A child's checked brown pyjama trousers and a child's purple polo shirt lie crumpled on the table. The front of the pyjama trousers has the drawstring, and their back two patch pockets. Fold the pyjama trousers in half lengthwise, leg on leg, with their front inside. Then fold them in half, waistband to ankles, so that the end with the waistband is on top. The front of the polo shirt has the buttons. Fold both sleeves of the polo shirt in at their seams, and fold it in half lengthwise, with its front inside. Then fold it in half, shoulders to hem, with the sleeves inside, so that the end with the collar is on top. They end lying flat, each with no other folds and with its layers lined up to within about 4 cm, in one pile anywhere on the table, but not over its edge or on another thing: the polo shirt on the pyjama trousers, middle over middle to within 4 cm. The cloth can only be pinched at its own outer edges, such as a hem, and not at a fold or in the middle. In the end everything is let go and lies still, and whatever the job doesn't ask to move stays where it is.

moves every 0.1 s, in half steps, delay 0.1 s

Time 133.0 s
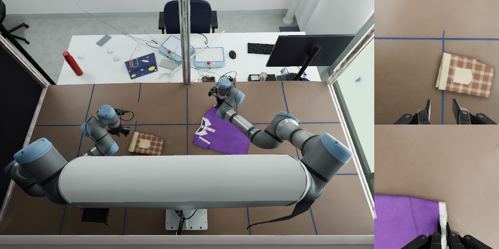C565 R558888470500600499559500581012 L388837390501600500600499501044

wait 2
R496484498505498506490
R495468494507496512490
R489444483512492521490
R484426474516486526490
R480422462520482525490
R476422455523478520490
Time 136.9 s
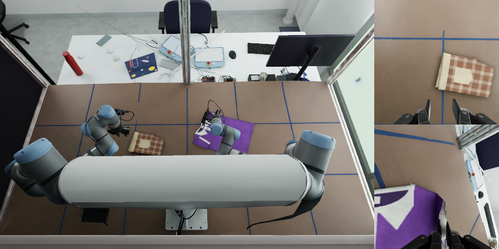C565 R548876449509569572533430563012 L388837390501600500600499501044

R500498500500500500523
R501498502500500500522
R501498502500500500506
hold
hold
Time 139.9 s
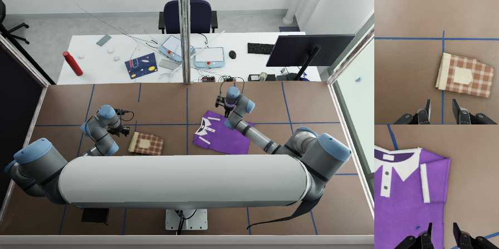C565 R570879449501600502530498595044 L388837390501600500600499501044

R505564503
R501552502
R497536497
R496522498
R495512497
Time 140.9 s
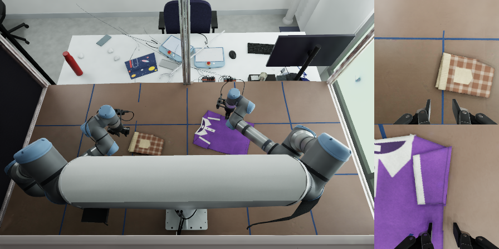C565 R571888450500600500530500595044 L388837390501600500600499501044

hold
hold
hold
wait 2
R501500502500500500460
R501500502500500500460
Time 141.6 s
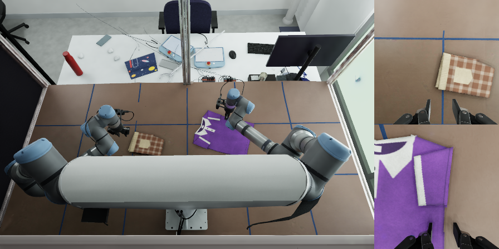C565 R571888450500600500530500595044 L388837390501600500600499501044

R501500502500500500460
hold
R500498500502500499463
R501498502502500499478
R502500499500500500488
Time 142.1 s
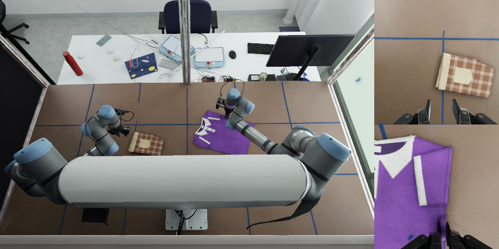C565 R571888450500600500530500595012 L388837390501600500600499501044

R502500499500500500488
R500500497500500500488
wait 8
R499482498
R498464494
R494432487
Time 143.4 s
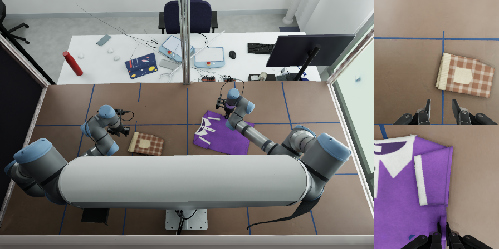C565 R571887449500600500530500595012 L388837390501600500600499501044

R493406482
R489388473
R484378461500498500490
R480376452
R478376444
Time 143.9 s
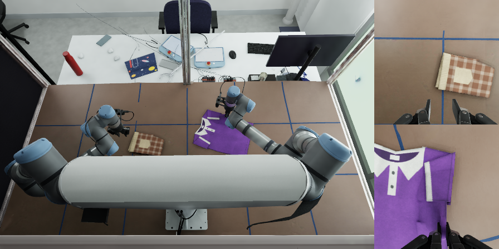C565 R568873445500600500529500596012 L388837390501600500600499501044

R472384433
R469390423
R464400414500498500490
R460406406
R455426395503496497490
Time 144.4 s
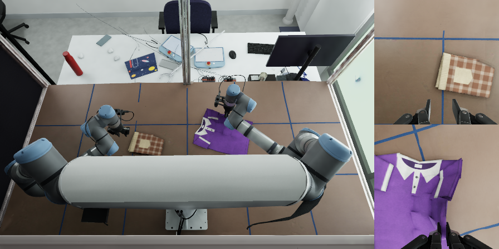C565 R563856434500600500529500596012 L388837390501600500600499501044

R451442391507496497490
R449458385513496494490
R446470382515496493490
R446490379519498492490
R446508382521498491490
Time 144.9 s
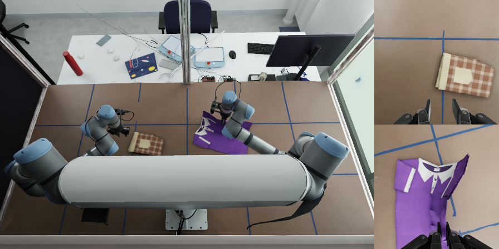C565 R556849417503600505527494596012 L388837390501600500600499501044

R450530386522500490490
R451548391524500488490
R456570404527500489490
R461588416527500489490
R468596431530500489490
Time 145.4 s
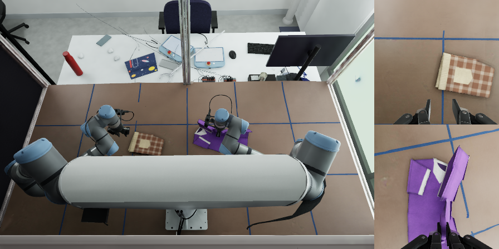C565 R548856401509598517526481595012 L388837390501600500600499501044

R472596443533500487490
R476584448542500482490
R478572451551500477490
R481554457552500476490
R480542459552500476490
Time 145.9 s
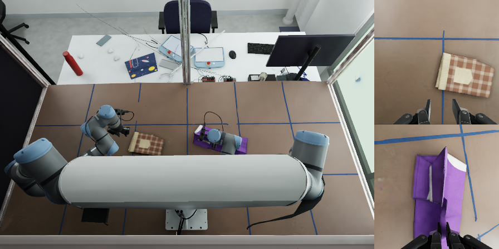C565 R545869393517591537523460589012 L388837390501600500600499501044

R486526470539500481490
R491516482527498489490
R494508489515498493490
R496504495507498497490
hold
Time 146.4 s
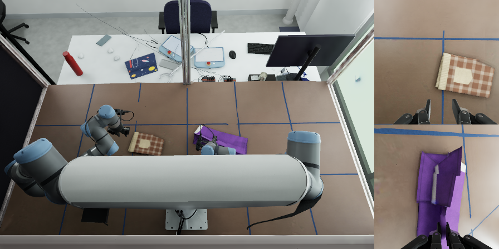C565 R543872389524582551519444581012 L388837390501600500600499501044

hold
hold
R501502502500500500523
R501500502500502500523
R500500500500502500523
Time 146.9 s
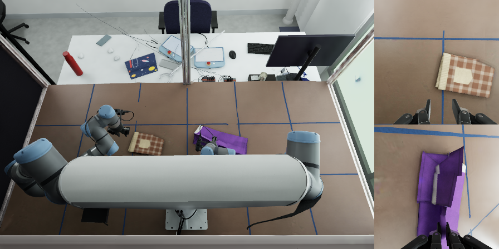C565 R543872389524582552518443580012 L388837390501600500600499501044

R500500500500500500523
R498498501500500500522
R498498501500500500506
hold
hold
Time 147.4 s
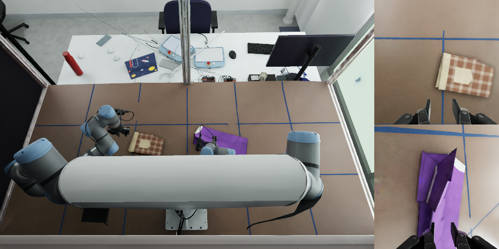C565 R543872389524582552519443580035 L388837390501600500600499501044

hold
hold
hold
hold
hold
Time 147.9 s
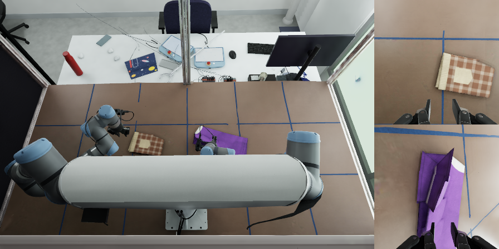C565 R543872389524582552519443580035 L388837390501600500600499501044

hold
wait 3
R497486490 L508500501
R492470481 L517502502
R506446482496516508500 L542506507
R519426485493530516500 L563508511
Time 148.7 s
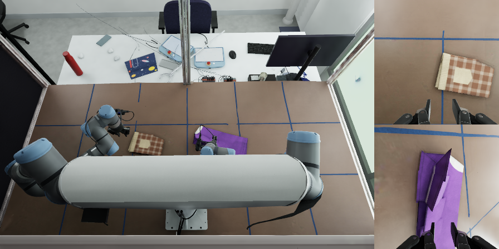C565 R543870389525582552519443580035 L389837391501600500600499500044

R547412504486554527500 L585512514
R570404523482574535500 L601514517
R588402537479588540506 L612516518
R599400544477596544506 L617518519
R607406547477598544509 L622518520
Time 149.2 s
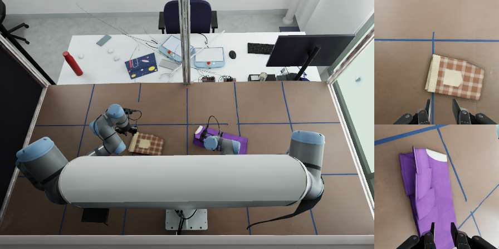C565 R552857391526589536553455572035 L403839393501600500600499500044

R613414548477596544509 L626518519
R618426548480580539506 L644520523
R621436549484564531500 L661522527
R625450551487550526500 L677524529
R630460550491542520500 L686524530
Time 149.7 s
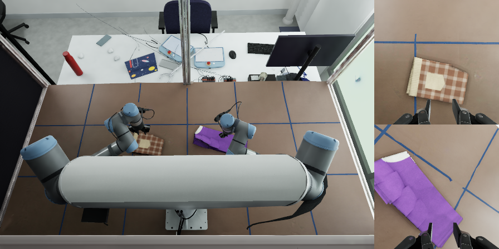C565 R569846399519597516586476545044 L424842397501600500600499501044

R634470552491536518500 L692526531
R638476551493534516500 L694526531
R641480551491534515500 L696526530
R641482551491532515500 L697526531
R641484551491532515500 L697524531
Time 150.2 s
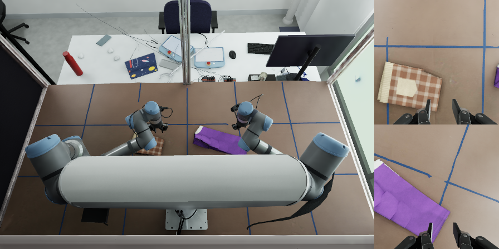C565 R590841406513599509594485529043 L452846402501600500600499501044

R642484553491532515500 L697524531
R642484553493532516500 L697524531
R642484553493532516500 L697524531
R642484553493532516500 L699524530
R642484553493532516500 L699524530
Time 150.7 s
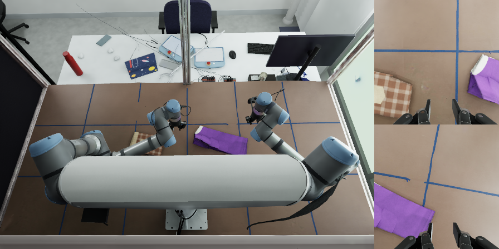C565 R611839414506600504599494514043 L481850407500600500600500501044

R623486545493528513500 L672522526
R605488539495524509500 L646518522
R571492525496516508500 L601512514
R544494516498510504500 L565508507
R525498508 L535504502
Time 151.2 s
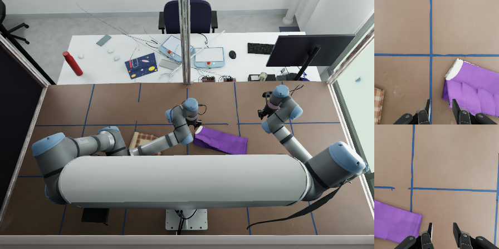C565 R627837420501600500600499501043 L503853410500600500600500501044

R511498504 L518502501
R507500502 L509500498
hold
hold
L494500499
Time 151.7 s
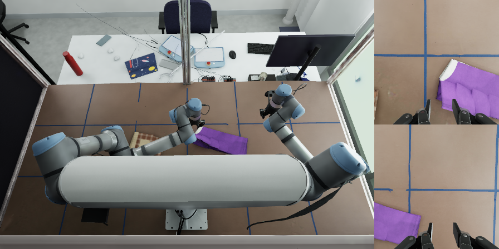C565 R628837421500600500600500500043 L506853411500600500600500501044

L493500501
L493500501
L493500501
L493500501
L496500501
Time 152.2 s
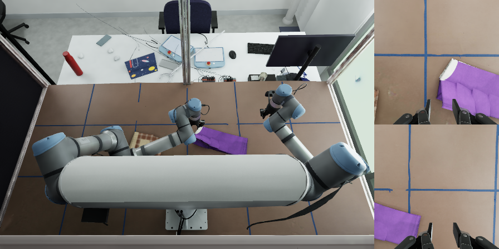C565 R628837421500600500600500500043 L506853410501600500600499501044

hold
hold
hold
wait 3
R474506487504502499500 L496500498
R450510476510502500500 L488500497
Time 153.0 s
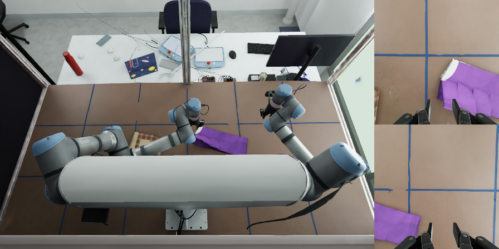C565 R628837421500600500600500500043 L505853410500600500600500501044

R408518456519504498500 L475502494
R376526441526506497500 L463502492
R350530428532508498500 L453504492
R335534419536510497500 L448504490
R327534416537510498500 L446504490
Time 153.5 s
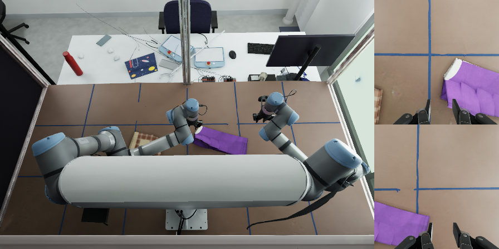C565 R612841413502599512600498497043 L501853410501600500600499501044

R323534414539510497500 L444504488
R320532414539510497500 L444502488
R319532412539510497500 L442502488
R319534412539510497500 L442502488
R319534412539510497500 L442502488
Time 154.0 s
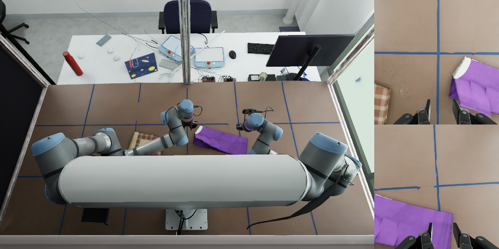C565 R586847401506595531600496491043 L493854408501600500600499501044

R320540416539510497500 L443504489
R321544418539510497500 L444504488
R322552425540510499500 L444504488
R323560429542510497500 L444504488
R323572437542510497500 L443502487
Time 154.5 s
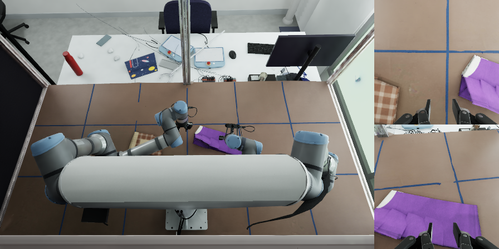C565 R559853389510587549599497485043 L484854407501600500600499501044

R323578442543510496500 L442502488
R324584447543510496500 L442502488
R323588449543510496500 L443502489
R337592457540510496500 L444504488
R349594465539510494500 L444504488
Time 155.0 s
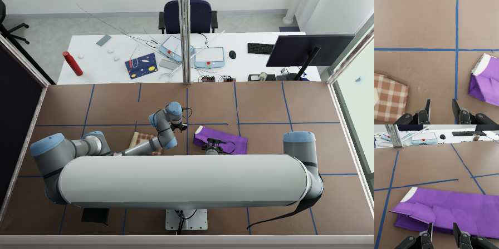C565 R534866381515573566598499479043 L476855405501600500600499501044

R391594485529506497500 L444504488
R427594502520504497500 L444502488
R460582514512502498500 L451502490
R482570519 L458502490
R493548516 L471500493
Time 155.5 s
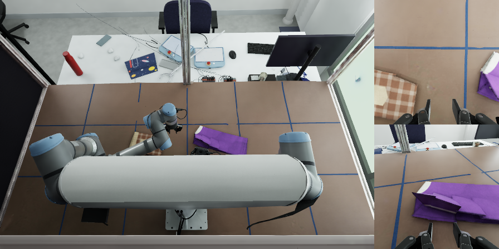C565 R521879380518565574597500476043 L468855403500600500600500501044

R498530514 L481500495
R500516510 L490500498
R501508507 L496500498
R501504504
R501500504
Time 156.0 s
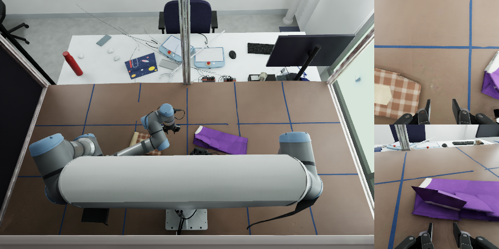C565 R520883381518564574597500476043 L466856403500600500600500501044

hold
hold
hold
hold
hold
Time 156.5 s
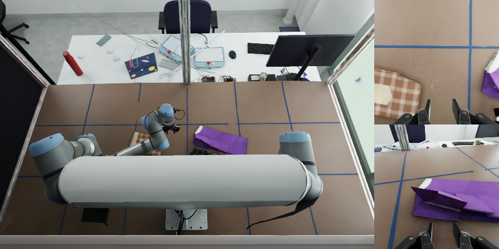C565 R520883382518564574597500476043 L466856403501600500600499501044

hold
R502502509500502503500
R503502520
R509504539502506506500
R511506555502510509500
R514506563502510509500
R515506567502510509500
R519504562502508506500
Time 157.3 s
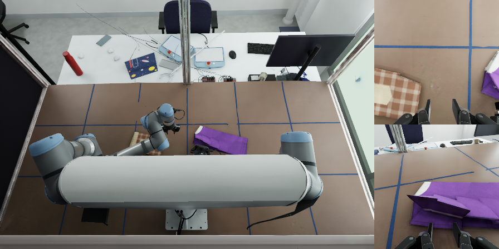C565 R522884389519564574596503472043 L466856403501600500600499501044

R519504556501506504500
R522502549
R522502546
R524502545
R525502544
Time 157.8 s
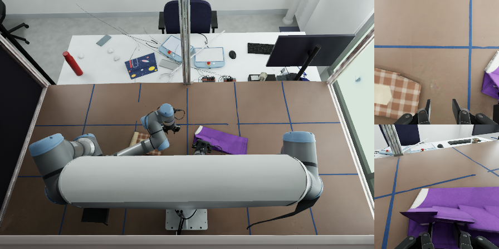C565 R525884397520564574595506470043 L466856403501600500600499501044

R523502538
R519502533
R515502522
R510502515
R506502508
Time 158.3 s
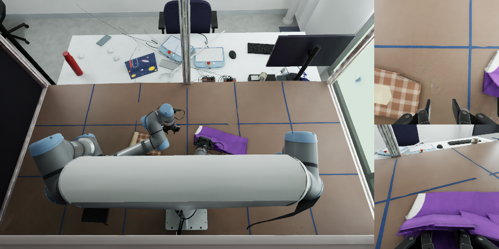C565 R527884402520564574595506470043 L466856403501600500600499501044

R505502503
R504502502
R504502502
hold
hold
hold
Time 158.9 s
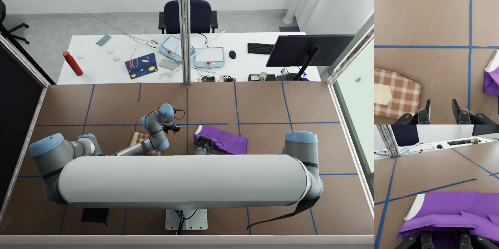C565 R528884402520564574595505470043 L466856403501600500600499501044

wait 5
R494500489
R488500479
R480498462
R469498445
R461494436
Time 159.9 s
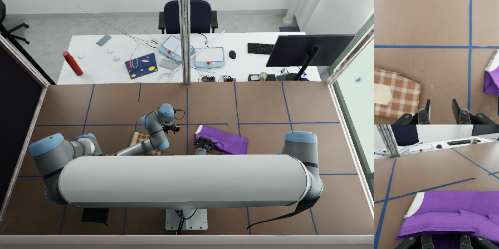C565 R527884400520564574595505470043 L466856403501600500600499501044

R462492430
R463484425499494496500
R466476419499490493500
R472472427498488491500
R479472435498486491500
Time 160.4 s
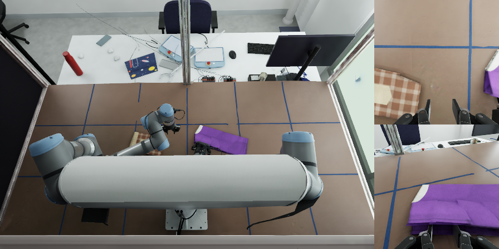C565 R522883389520564574596503472043 L466856403501600500600499501044

R486478454497490493500
R492486471498492494500
R496492483
R497496490
R498496494
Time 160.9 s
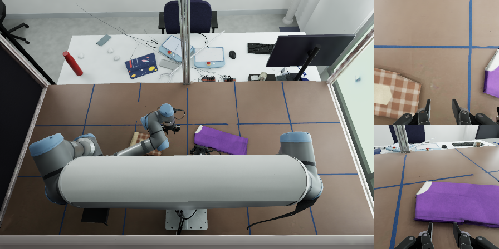C565 R521880384519564574597500476043 L466856403501600500600499501044

R498498494
R497498497
hold
hold
hold
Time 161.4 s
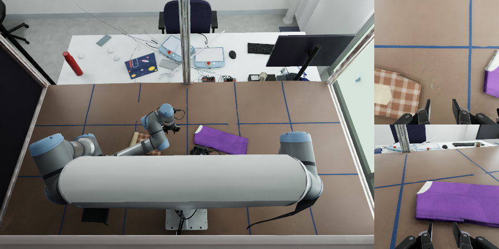C565 R520880384518564574597499477043 L466856403501600500600499501044

hold
R518480501491498502500 L501500502
R537458501484496503500 L504500502
R571422502470494504500 L511500504
R600390507458490505500 L517500505
R623374509449488507500 L522498505
R638364512445486508500 L525500506
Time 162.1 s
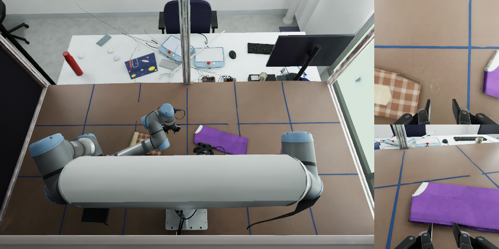C565 R529870384515574565598498480043 L467855403501600500600499501044

R653374521447486507500 L540500509500508500500
R662384529449486507500 L554500513500514500500
R673404540454486506500 L571500518500522500500
R681420550457488507500 L583500520500528500500
R687434557459488507500 L592500521500530500500
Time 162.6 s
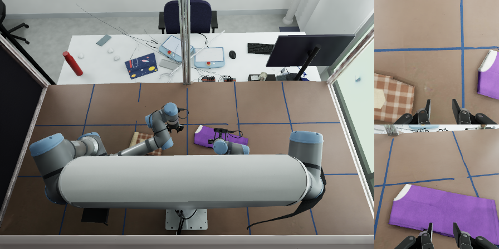C565 R553854388509589544599496487043 L474856405500600500600500495044

R692442564459490507500 L594500522500532500500
R693446565459490507500 L597500522500532500500
R698448567461490506500 L597500522500534500500
R698450567461490506500 L598500524500534500500
R699452569461490506500 L598500524500534500500
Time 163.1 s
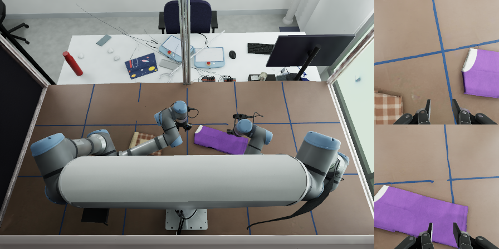C565 R582846398505597524600497494043 L488856409500600500598500478044

R699452569461490506500 L598498524500534500500
R700452570459490507500 L598498524500534500500
R674458560467492506500 L585498519500530500500
R648462553472494507500 L572498516500524500500
R601472537481496505500 L550500511500516500500
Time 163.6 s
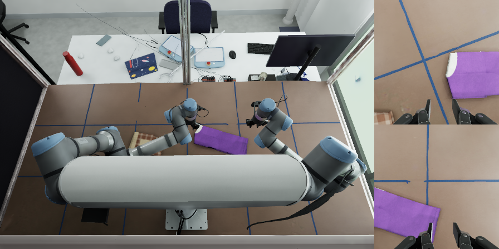C565 R610839408502600505600498499043 L501856412500600500593500462044

R564482523488498504500 L533500506500510500500
R536490512494500502500 L518500503500506500500
R519496508 L511500501
R509498505 L506500501
R505498503 L504500499
